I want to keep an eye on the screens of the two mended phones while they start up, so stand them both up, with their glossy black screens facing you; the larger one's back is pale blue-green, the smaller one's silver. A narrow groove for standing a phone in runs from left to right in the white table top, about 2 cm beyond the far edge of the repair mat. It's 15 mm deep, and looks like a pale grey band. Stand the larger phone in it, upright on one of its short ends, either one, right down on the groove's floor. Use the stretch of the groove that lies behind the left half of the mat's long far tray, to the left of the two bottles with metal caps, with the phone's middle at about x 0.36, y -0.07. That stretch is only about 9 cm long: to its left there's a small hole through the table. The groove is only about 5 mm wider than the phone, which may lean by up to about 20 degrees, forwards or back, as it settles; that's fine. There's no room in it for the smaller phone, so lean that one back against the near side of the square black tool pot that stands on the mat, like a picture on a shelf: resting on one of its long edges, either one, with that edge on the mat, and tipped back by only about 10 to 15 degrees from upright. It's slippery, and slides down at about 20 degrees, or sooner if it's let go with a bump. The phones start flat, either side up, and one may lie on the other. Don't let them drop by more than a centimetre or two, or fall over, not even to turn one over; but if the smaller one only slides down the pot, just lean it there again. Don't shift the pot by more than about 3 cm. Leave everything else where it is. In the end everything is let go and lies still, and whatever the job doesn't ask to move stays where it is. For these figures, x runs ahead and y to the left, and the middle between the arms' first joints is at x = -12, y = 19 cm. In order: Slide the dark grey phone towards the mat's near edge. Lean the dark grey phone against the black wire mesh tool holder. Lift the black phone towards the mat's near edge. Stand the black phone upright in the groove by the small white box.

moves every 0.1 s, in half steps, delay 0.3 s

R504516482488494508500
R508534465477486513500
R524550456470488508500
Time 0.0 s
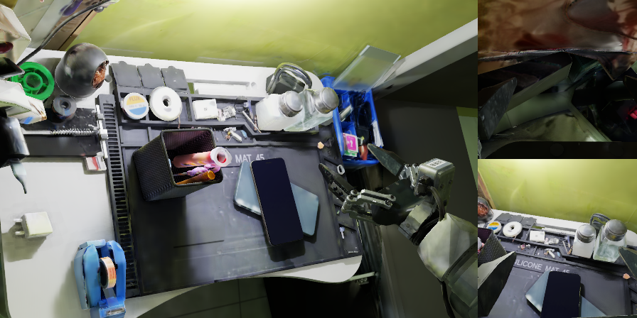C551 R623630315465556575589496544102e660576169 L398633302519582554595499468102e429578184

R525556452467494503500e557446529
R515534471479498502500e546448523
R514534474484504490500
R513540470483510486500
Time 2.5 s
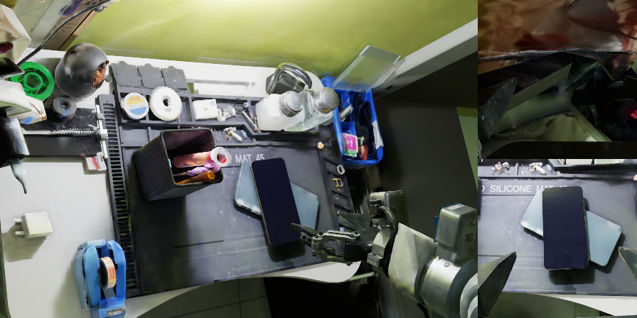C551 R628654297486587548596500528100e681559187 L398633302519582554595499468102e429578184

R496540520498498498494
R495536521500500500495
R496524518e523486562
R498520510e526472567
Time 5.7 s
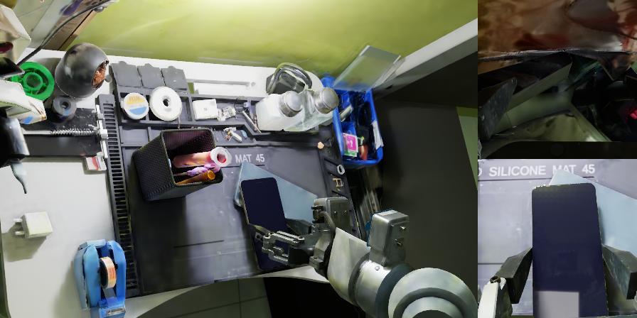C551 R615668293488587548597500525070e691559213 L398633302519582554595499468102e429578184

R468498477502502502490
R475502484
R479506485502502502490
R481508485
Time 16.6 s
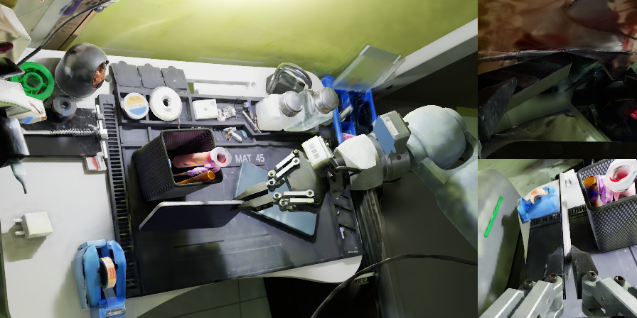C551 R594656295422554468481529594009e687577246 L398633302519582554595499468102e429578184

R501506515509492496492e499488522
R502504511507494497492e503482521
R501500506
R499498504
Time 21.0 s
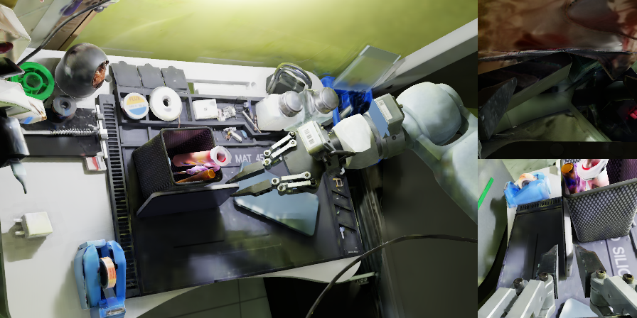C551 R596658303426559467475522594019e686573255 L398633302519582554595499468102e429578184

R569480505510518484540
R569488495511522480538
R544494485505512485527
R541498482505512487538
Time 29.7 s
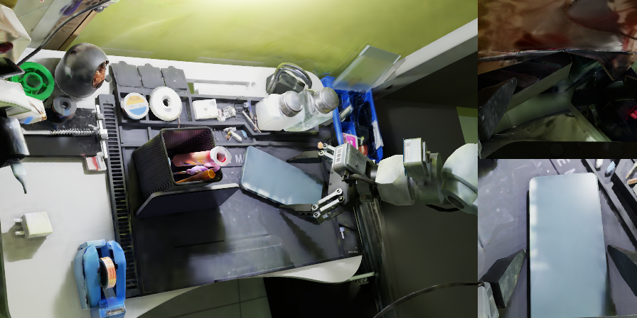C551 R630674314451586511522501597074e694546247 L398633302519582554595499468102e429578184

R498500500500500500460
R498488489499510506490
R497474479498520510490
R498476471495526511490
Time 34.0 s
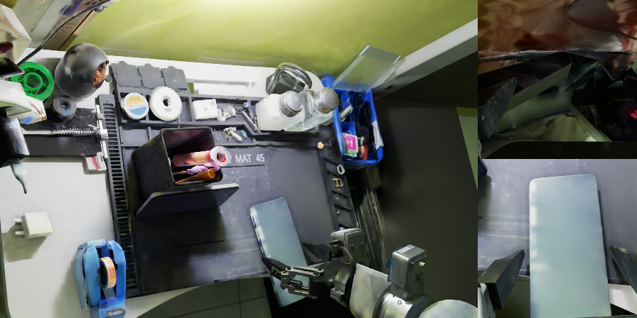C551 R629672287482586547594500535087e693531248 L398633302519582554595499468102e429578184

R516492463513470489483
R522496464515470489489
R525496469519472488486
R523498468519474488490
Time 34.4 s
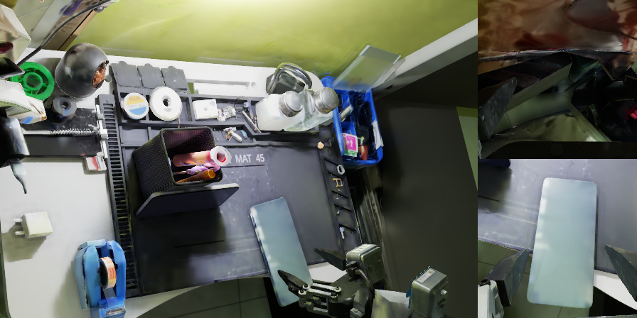C551 R631666281478583551585490552075e691524250 L398633302519582554595499468102e429578184

R520500467521474490488
R519502469523476491492
R521508470525478491492
R518510473526478492500
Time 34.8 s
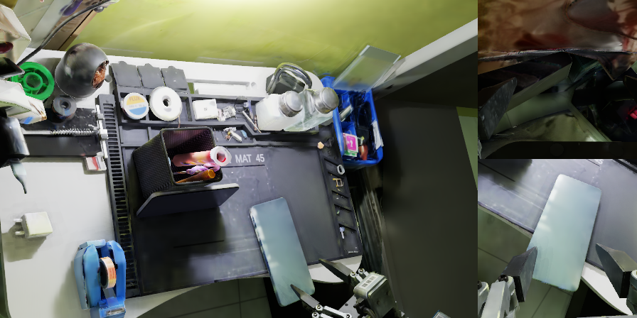C551 R634663276472575560570474566059e691527250 L398633302519582554595499468102e429578184

R522514474527480490495
R522514474527480488500
R518514475527482488500
R517514477529482488500
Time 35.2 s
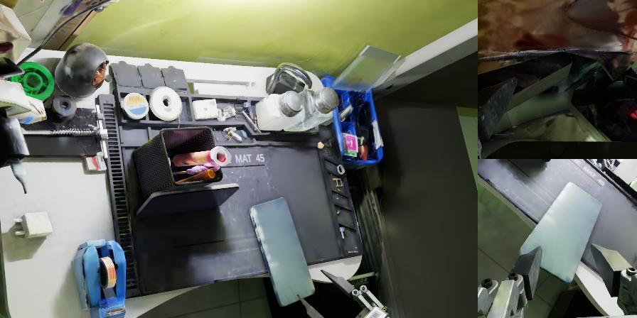C551 R636664272465563569557455569051e693536248 L398633302519582554595499468102e429578184

R515512477529482488495
R519514478529482488495
R517512479529482488495
R516512481530484486500
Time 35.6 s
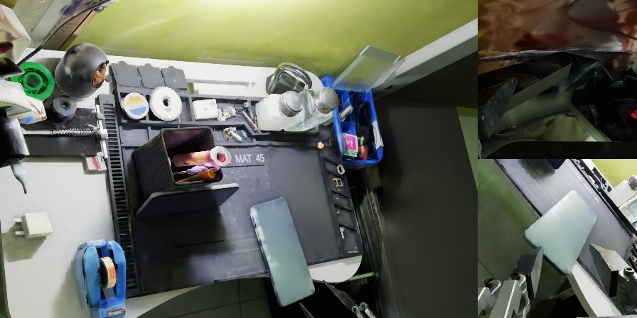C551 R637665269459549577543436563048e694548244 L398633302519582554595499468102e429578184

R514512483532484487500
R512512482532484487500e495546458
R513514487532484485500e496534436
R516512491532486485500
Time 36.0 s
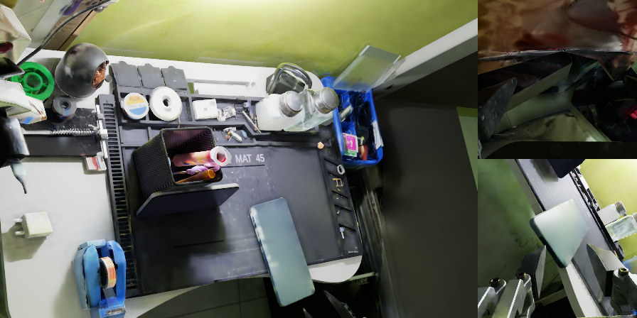C551 R639666267454535581532421553044e693558239 L398633302519582554595499468102e429578184

R517512496532488485500
R516514500532488485500
R514514503533488483500
R515514507533488483500
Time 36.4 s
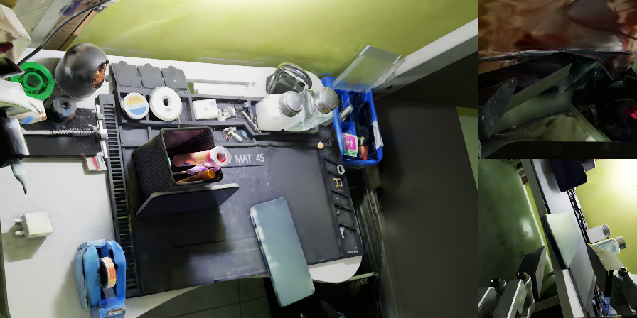C551 R639667264445518581518407533044e691567224 L398633302519582554595499468102e429578184

R512514511533490483500
R513512513533492483500
R505508522521496488492e441546413
R510506531510504494492e471524465
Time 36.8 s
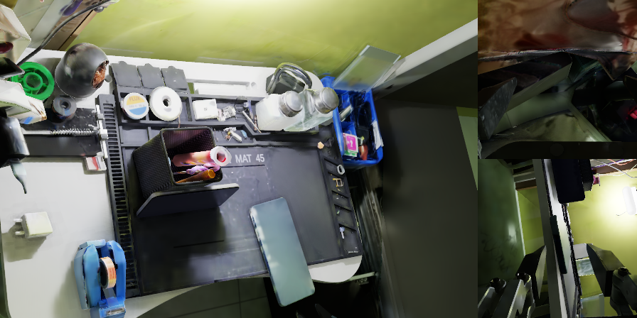C551 R638669264437506578507401513044e686574209 L398633302519582554595499468102e429578184

R497502524503502497494
R488504516500500498494
R489500514500500500495
R489500512
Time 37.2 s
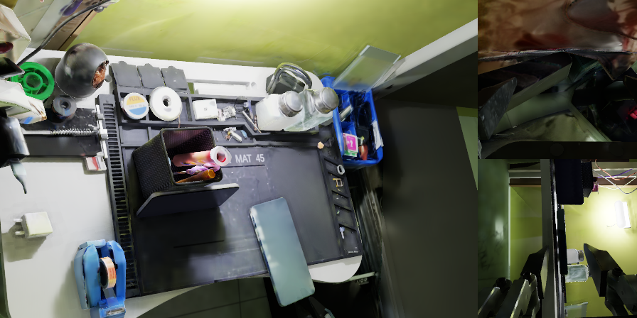C551 R637671269435501576500400501037e677582195 L398633302519582554595499468102e429578184

R491498512e490506490
R493498513e489508487
R493498511
R492500507
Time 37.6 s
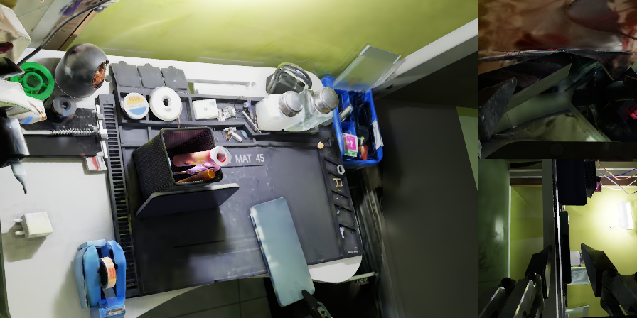C551 R634671271435501576500400501032e676583195 L398633302519582554595499468102e429578184

R496500501
hold
hold
hold
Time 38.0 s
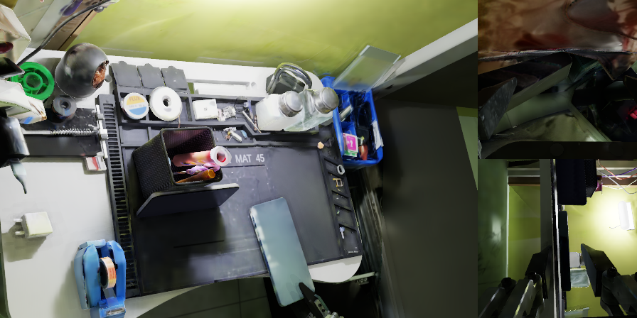C551 R633671273435500576500400500032e675583193 L398633302519582554595499468102e429578184

R500502498500500500468
R500502500500500500468
R500500500500500500479
R500498502500500502491
R500498502502500502491
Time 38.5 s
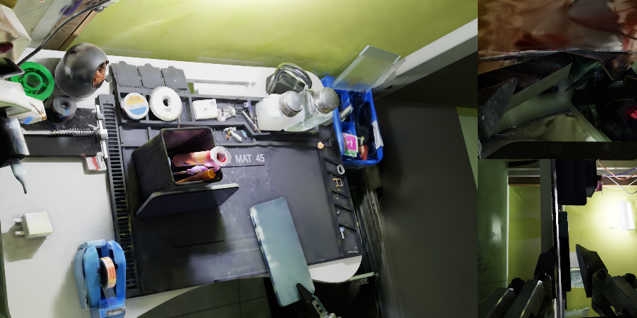C551 R633671273435501576500400501015e675583193 L398633302519582554595499468102e429578184

R500498502502500500491
R493468503494500501491
R485436503487500503491
R476416515479500512491
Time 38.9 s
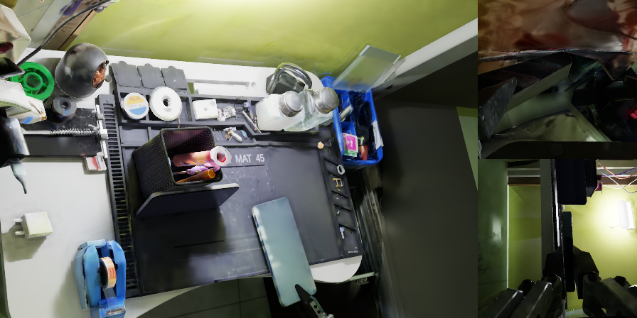C551 R633671273435500576500400500010e676582193 L398633302519582554595499468102e429578184

R470416524470500516491
R467414529468496515491
R464416531466494513491e539380544
R463420537467494511491e531382552
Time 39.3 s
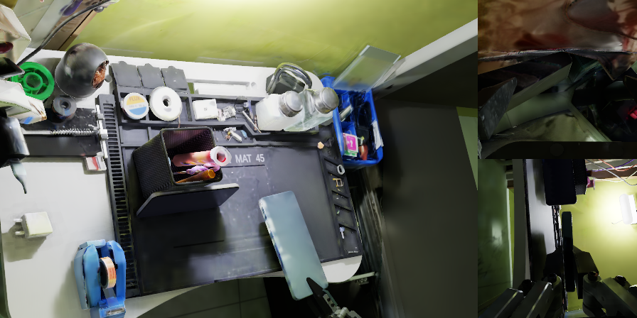C551 R632661275436509577504401514010e682567194 L398633302519582554595499468102e429578184

R462420541467494509491
R459426548466492507491
R459428556466492505491e486428479
R460428561467490501491e479448458
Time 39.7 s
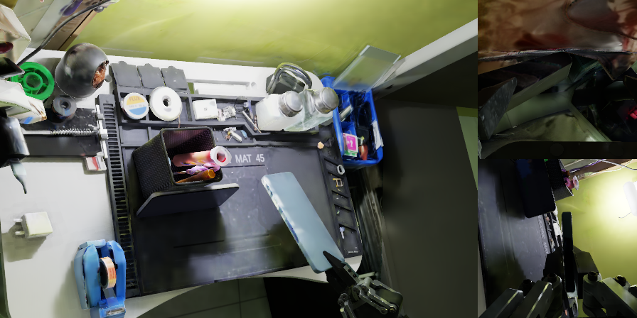C551 R627646283434523571511409539010e690544202 L398633302519582554595499468102e429578184

R463424566470490497491
R461436565475490492491
R464452562477490491491e502506502
R475468546483492492491e505520503
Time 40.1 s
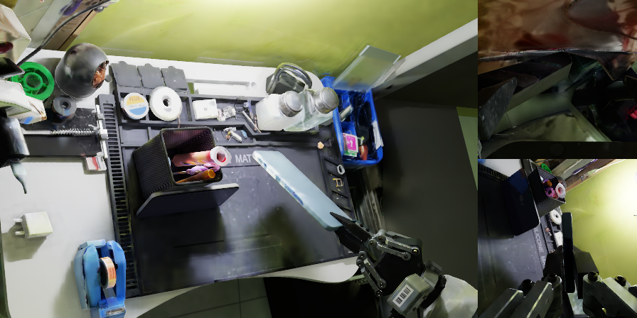C551 R620634294431541559510424564010e689529201 L398633302519582554595499468102e429578184

R476478554486492489491
R474490564481494485491
R474488554486494489491e519542545
R478492552485494486491e517552551
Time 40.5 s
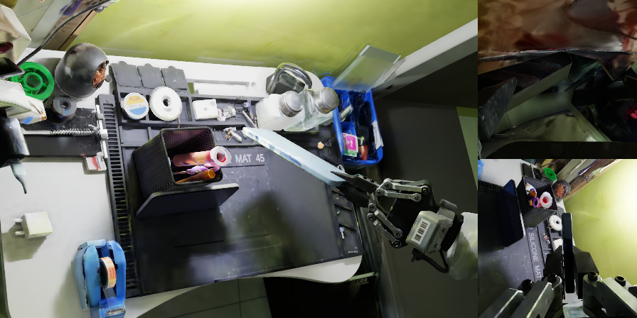C551 R614627306432557545500438578010e690531204 L398633302519582554595499468102e429578184

R477494567481496484491
R479488557490496488491
R485494556487498485491
R484504564478498479491e505530618
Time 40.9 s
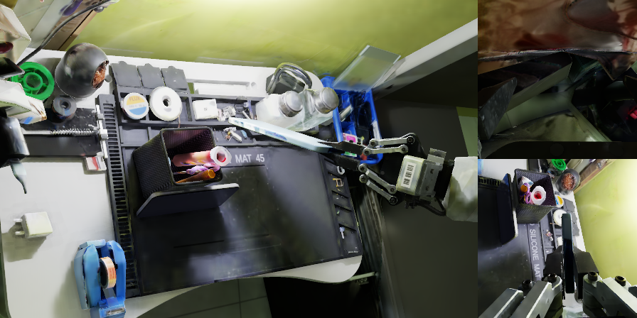C551 R608627316437570533491451587010e693537218 L398633302519582554595499468102e429578184

R485494556490498488491e500524584
R495502550490500488491
R498516545484502482491
R491508551489500483491
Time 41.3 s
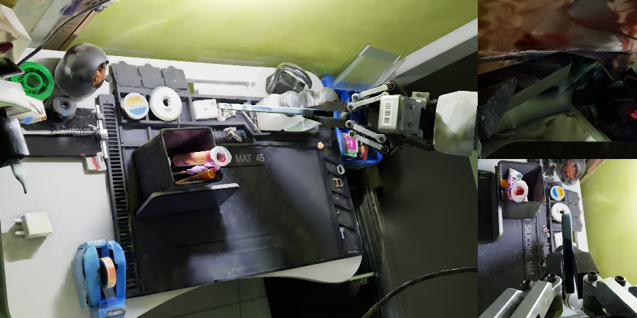C551 R605627325444580524484462591010e695542236 L398633302519582554595499468102e429578184

R498502534496500491491
R502502527495500493491
R502506527493502492491
R497502530495502493491
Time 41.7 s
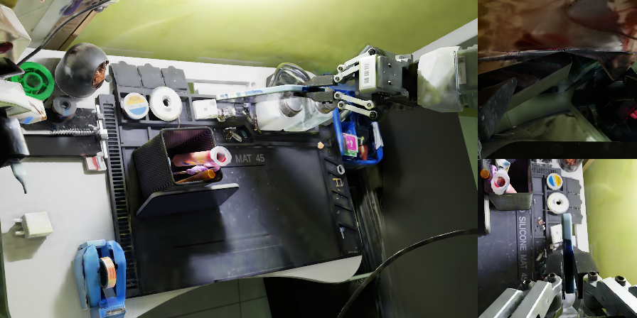C551 R603630333453587516480472594010e693542252 L398633302519582554595499468102e429578184

R501502525495502493491
R501500523495502495491
R502500521497502495491
R502500521497500495491
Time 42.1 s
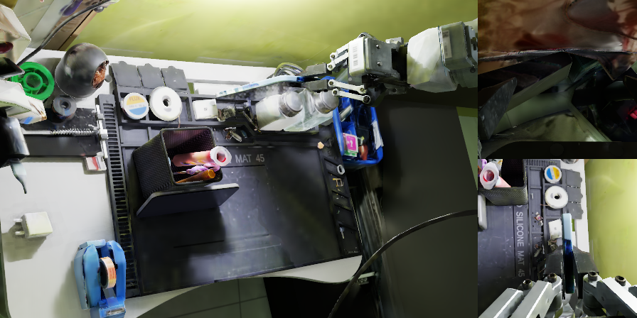C551 R603632336458590512479478595010e690542260 L398633302519582554595499468102e429578184

R500500520497500495491
R502500521
R501498513
R503498507
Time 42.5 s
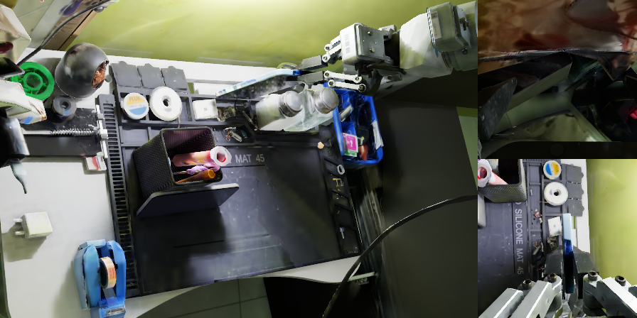C551 R603633339462592508478483596010e688542265 L398633302519582554595499468102e429578184

R501496504
R501496504
R501498504
R501498504
R501496504
R501498504
R501498504
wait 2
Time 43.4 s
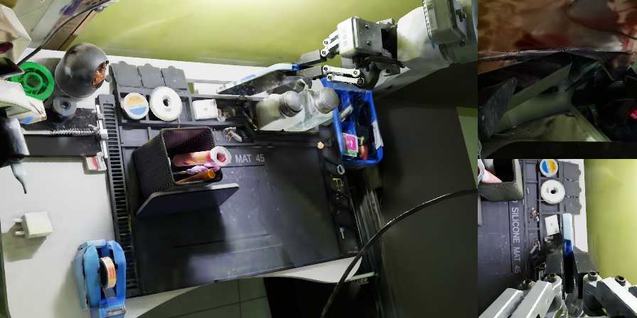C551 R603633340463592508479483596010e687542267 L398633302519582554595499468102e429578184

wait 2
R499504504
R499508506
R497512505
R497514505
R499516504
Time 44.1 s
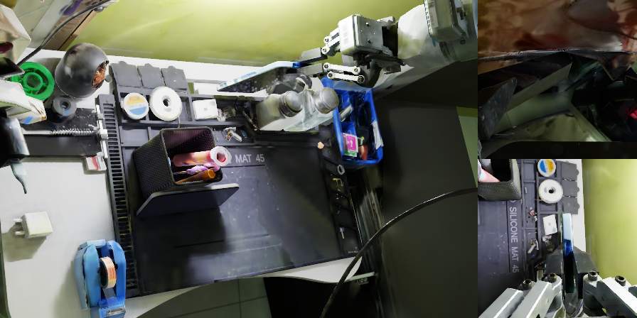C551 R603633342463592509479482596010e687542268 L398633302519582554595499468102e429578184

R499516504
R499516504
R499516506
R499516504
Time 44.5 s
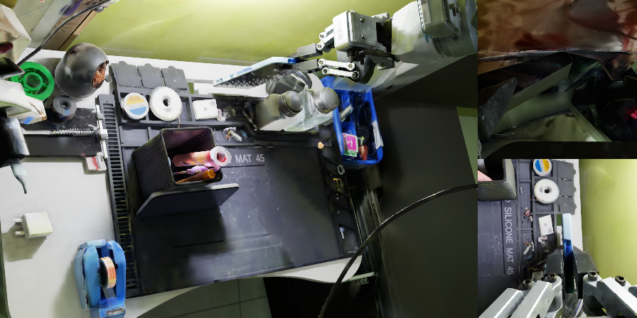C551 R602635344463592509479482596010e686542270 L398633302519582554595499468102e429578184

R499516504
R499514504
R499514504
R500516502
